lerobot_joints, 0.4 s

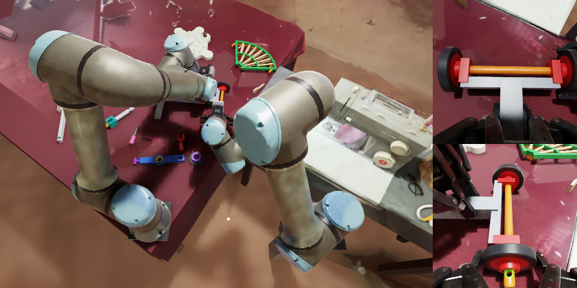R joints 129 -58 129 -196 -118 -145, 436 63 26, 69 -5 -72, -8 -100 0, 64. L joints 66 -68 114 -143 -109 -110, 524 117 40, -4 -34 -94, -100 8 2, 29. Camera -198 44 975, 47 3 -88, 3 -100 -1
{"right_j1.pos": 129.1, "right_j2.pos": -58.2, "right_j3.pos": 129.0, "right_j4.pos": -196.4, "right_j5.pos": -117.9, "right_j6.pos": -145.3, "right_grip.pos": 74, "left_j1.pos": 66.1, "left_j2.pos": -67.8, "left_j3.pos": 114.5, "left_j4.pos": -143.2, "left_j5.pos": -109.1, "left_j6.pos": -110.1, "left_grip.pos": 33}

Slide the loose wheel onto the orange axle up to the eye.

{"right_j1.pos": 128.8, "right_j2.pos": -58.1, "right_j3.pos": 128.7, "right_j4.pos": -196.3, "right_j5.pos": -117.8, "right_j6.pos": -145.5, "right_grip.pos": 28, "left_j1.pos": 66.1, "left_j2.pos": -67.7, "left_j3.pos": 114.3, "left_j4.pos": -143.1, "left_j5.pos": -109.1, "left_j6.pos": -110.0, "left_grip.pos": 0}
